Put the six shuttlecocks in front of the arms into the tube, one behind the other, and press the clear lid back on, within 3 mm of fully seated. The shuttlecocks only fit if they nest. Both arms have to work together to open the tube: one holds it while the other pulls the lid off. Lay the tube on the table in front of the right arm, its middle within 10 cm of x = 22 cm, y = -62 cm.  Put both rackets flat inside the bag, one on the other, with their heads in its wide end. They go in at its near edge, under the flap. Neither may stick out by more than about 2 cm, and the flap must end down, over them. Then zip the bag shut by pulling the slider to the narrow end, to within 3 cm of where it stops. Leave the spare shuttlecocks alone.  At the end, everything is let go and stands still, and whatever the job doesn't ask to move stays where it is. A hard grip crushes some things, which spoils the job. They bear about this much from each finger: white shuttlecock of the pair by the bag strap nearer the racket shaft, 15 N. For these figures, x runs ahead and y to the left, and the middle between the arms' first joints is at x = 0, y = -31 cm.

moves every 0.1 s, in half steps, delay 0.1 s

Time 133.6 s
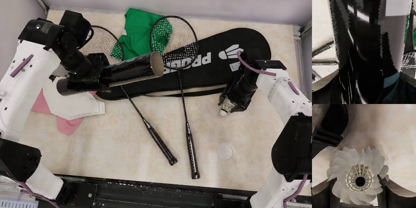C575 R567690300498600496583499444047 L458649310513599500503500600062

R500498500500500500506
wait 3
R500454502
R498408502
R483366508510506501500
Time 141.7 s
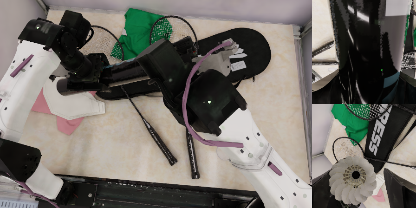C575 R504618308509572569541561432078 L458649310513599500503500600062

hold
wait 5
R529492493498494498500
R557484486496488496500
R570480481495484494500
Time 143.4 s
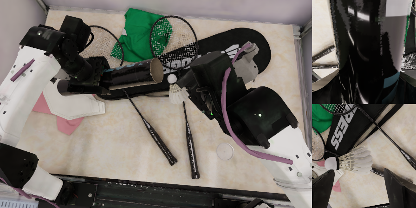C575 R524629296500582557571540442078 L457651309513599502506497600062

R533534452491436491500 L503488494518518498490
R531532453491436491500 L504488496518518498490
R531536451491436491500 L504486496520518498490
R531538451491436489500 L502486498520518498490
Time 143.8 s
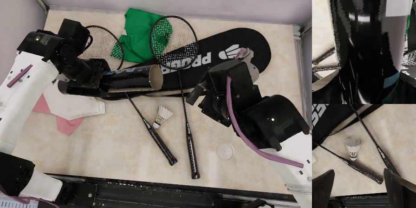C575 R531637288493588548586529459078 L457652308514599506512493599062

R533540452491436491500 L504484496520518498490
R535540452491438491500 L504484498522518498490
R537540452491438491500 L504486498522518500490
R537540452491438491500 L504486498522516500490
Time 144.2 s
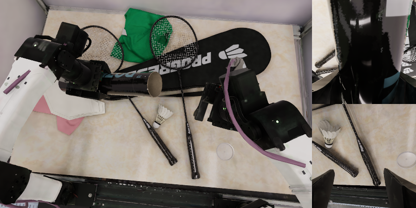C575 R538645281489592537596519481078 L457652306515598510517487598062

R537540450489438489500 L504484500522516500490
R537542450489438489500 L502486502522516500490
R539546446487438489500 L502486502522518500490
R543548443485438489500 L502488502522518500490
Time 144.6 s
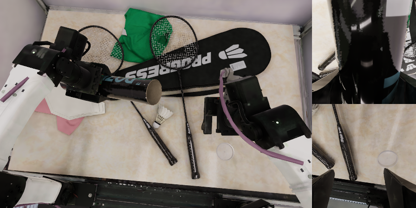C575 R544653275489596527599510505078 L458651305517598514522482596062

R544546441485440489500 L502486502522518500490
R545546443485440489500 L502486500522518500490
R544546441485440489500 L502486504518514500490
R545548443485440489500 L503486506516510498490
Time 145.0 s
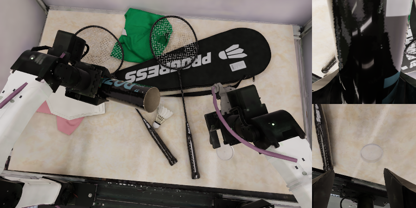C575 R552661267492598516595503530078 L457652304518597518527477593062

R543544445485444491500 L505486508514508499490
R538538454487450491500 L503488506512506499490
R533530465491458493500 L502486504510506499490
R520518478496470496500 L502486504510506499490
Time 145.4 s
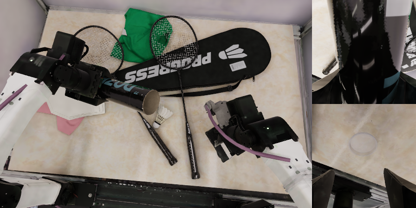C575 R558669259496600505585501552078 L458651305519596520529475592062

R518514482498474498500 L502490504508504499490
R515512486498478500500 L502496504
R517514484498480500500 L500502502
R515514484498484500500 L500504500
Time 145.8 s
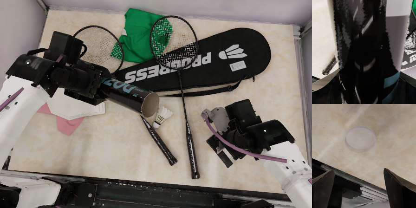C575 R560671256499600502578500562078 L458649305520595524531470590062

R513514487498486500500 L498504500
R511512487498486500500 L498504498
R511512487498486500500
R511510487498488500500
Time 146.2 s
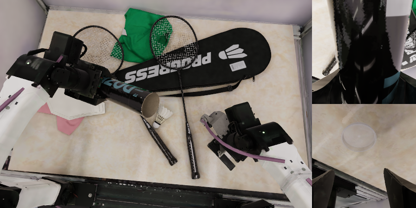C575 R562674255501600500574499568078 L458650305520595524531470590062

R507506489498492502500
R503504494500494504500
R502502496
R502500496
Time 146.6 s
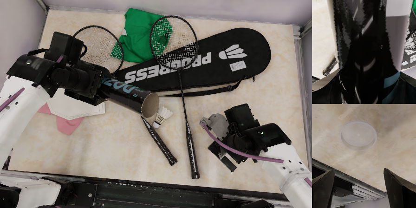C575 R563675254502600499571499570078 L458650305520595524531471590062

R499500494
R499500494
R499500494
R498500496
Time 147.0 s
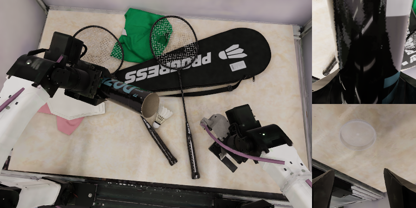C575 R564675254502600500570499571078 L458650305520595524531471590062

R496502496
R494502499
R496502498
R496500498
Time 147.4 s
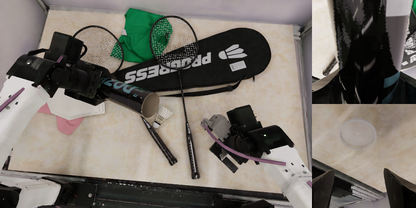C575 R564675253501600500570499571078 L458650305520595524531471590062

hold
hold
hold
hold
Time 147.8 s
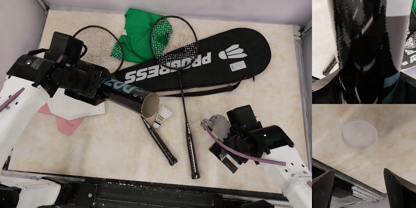C575 R564675253500600500570500571078 L458650305520595524531471590062

R500500500500502498460
R500500500500502498460
R500500500500502498460
R500500500500500498480
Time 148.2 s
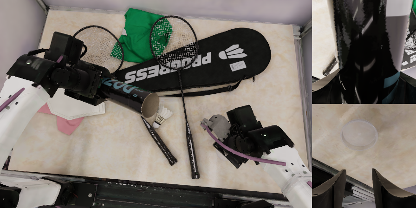C575 R564675253500600500570500571038 L458650305520595524531471590062

R500500500500500498484
R502500500500502498494
hold
hold
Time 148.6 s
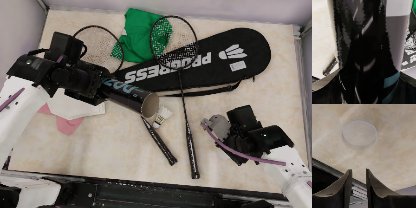C575 R564675253500600500570500571020 L458650305520595524531471590062

hold
R496512504
R489524509
R485536512
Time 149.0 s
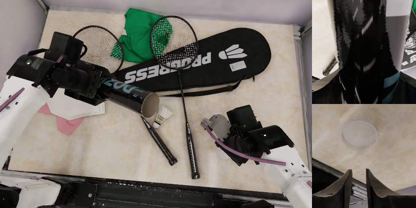C575 R564675253500600500571500570020 L458650305520595524531471590062

R481546512
R483546512
R483546516
R487544513
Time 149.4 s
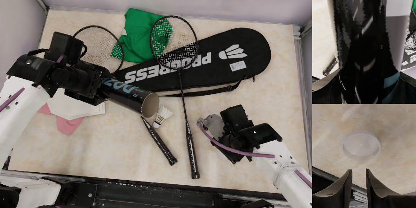C575 R562681254501600498571501570020 L458650305520595524531471590062

R491540511
R495532507
R495526507
R497524506
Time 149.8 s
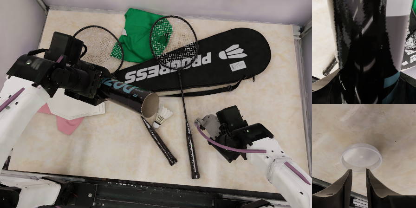C575 R561686255501600499572500570020 L458650305520595524531471590062

R496524504
R498526502
R498526500
R498522500
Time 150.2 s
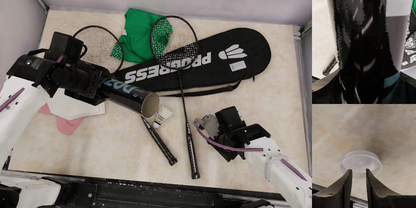C575 R560688256500600499572500570020 L458650305520595524531471590062

R498516500
R498510500
R498508500
R500508498
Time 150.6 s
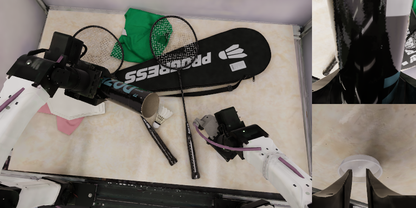C575 R560690256500600500572500570020 L458650305520595524531471590062

R500506498
R500506498
R500506498
R500506498
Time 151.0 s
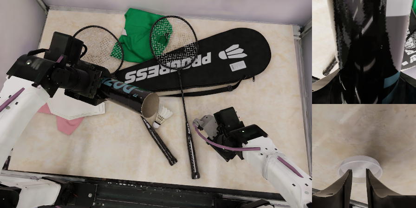C575 R560690256501600500571499570020 L458650305520595524531471590062

R500504498
R500504498
R500506498
R500506498
R500504498
R500504498
R500504498498500502540
R500504498498500502540
R502506500500498500540
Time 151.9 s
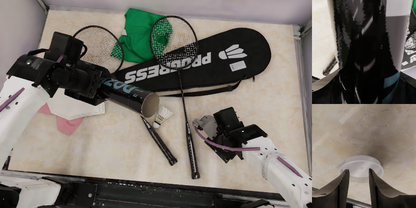C575 R560690256501600500571499570035 L458650305520595524531471590062

R500506498498500502540
R500506498498500502540
R500506498498500502540
R500506498498500502540
